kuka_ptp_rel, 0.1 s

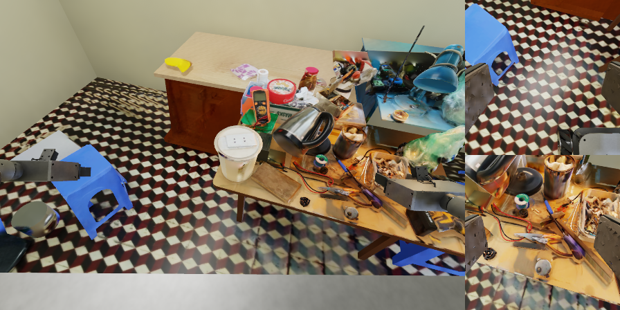R joints 59 -105 -67 -134 31 55 -9, 433 -456 289, 78 -3 -63, -3 -100 1, 78. L joints 93 112 -86 -136 6 94 -13, 441 443 295, 57 0 -82, 1 -100 0, 78. Torso joints 199. Base. Camera 85 0 800, 64 -1 -77, 0 -100 1

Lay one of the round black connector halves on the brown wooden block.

R: PTP_REL {A1 0.69, A2 -0.53, A3 -1.12, A4 0.82, A5 -1.27, A6 0.02, A7 0.00}
R: GRIP(76.3)
